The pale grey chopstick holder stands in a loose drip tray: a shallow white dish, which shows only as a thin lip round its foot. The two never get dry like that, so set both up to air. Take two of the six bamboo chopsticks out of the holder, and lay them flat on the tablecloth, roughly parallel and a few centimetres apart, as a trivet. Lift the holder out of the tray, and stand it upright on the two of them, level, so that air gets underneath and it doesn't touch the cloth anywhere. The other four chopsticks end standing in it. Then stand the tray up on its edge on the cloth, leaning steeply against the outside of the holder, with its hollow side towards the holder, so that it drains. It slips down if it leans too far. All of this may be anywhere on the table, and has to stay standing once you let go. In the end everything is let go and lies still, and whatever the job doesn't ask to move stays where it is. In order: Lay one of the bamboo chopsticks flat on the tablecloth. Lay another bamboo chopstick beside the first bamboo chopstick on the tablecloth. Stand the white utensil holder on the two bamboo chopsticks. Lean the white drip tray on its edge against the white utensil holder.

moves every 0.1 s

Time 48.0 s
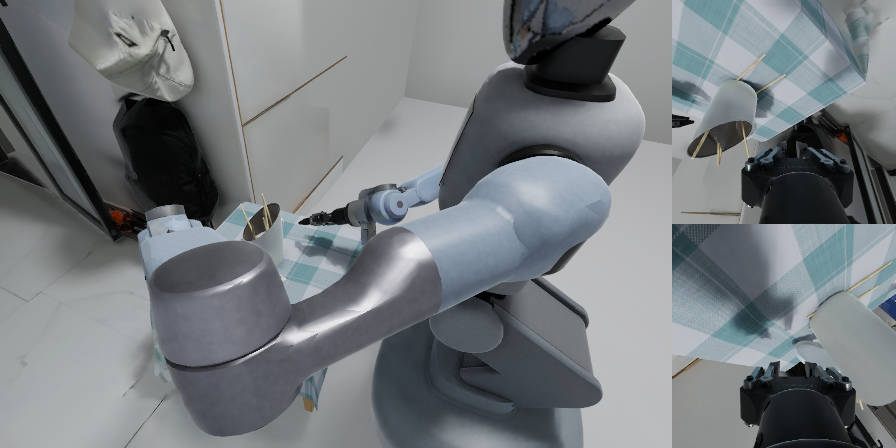C543 R476679447422550538439450439042e608637471 L418654401479568570405503468017e481562281

R519485493499500500510e517497499
R508492496499500501506e510501496
R503497499
hold
hold
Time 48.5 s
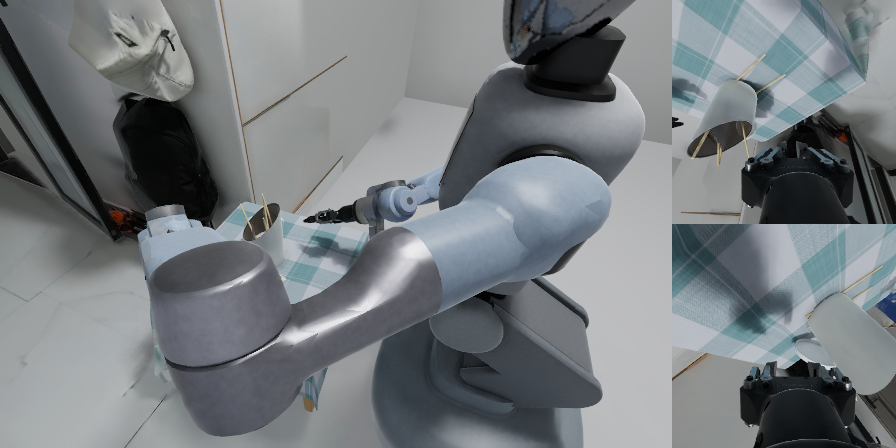C543 R480676446421550537439449439049e612636471 L418654401479568570405503468017e481562281

hold
hold
hold
hold
hold
hold
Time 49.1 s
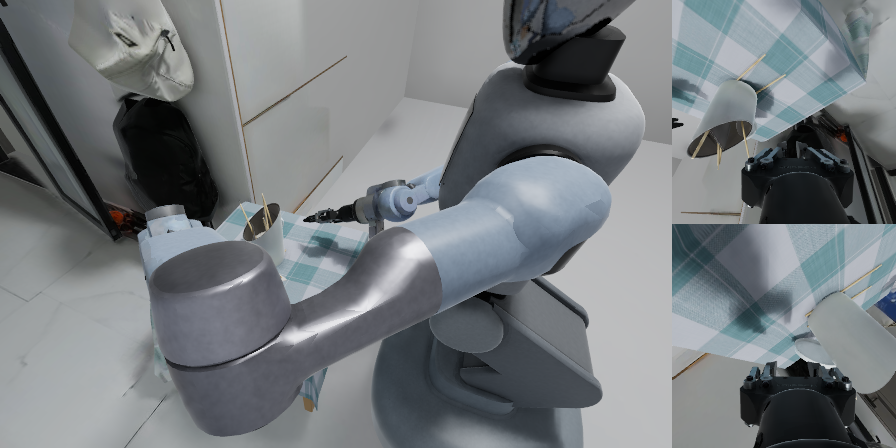C543 R480676446421549537439449439049e612636471 L418654401479568570405503468017e481562281

hold
hold
hold
hold
hold
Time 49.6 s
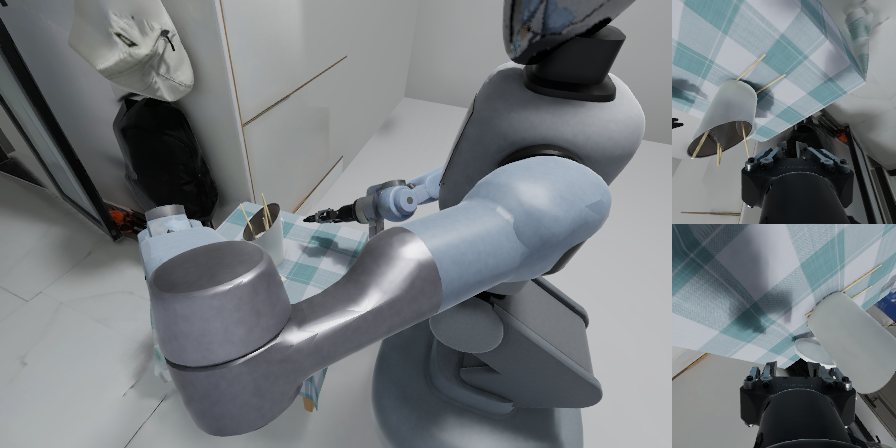C543 R480676446421549537439449439049e612636471 L418654401479568570405503468017e481562281

hold
hold
hold
hold
hold
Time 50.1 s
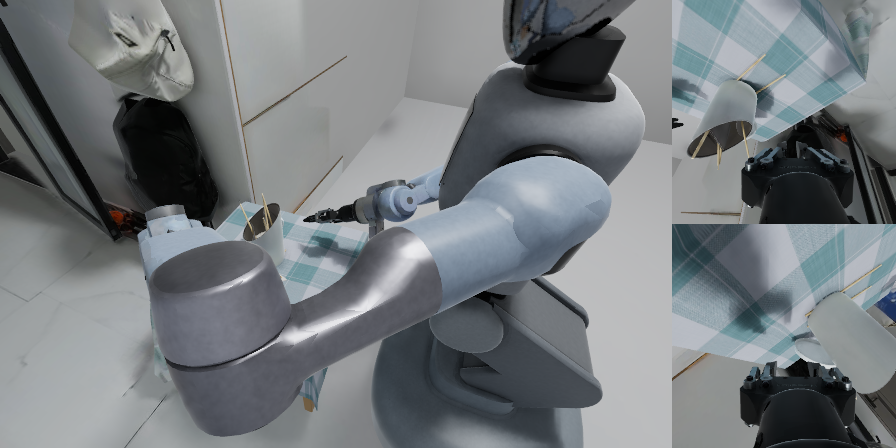C543 R480676446421549537439449439049e612636471 L418654401479568570405503468017e481562281

done
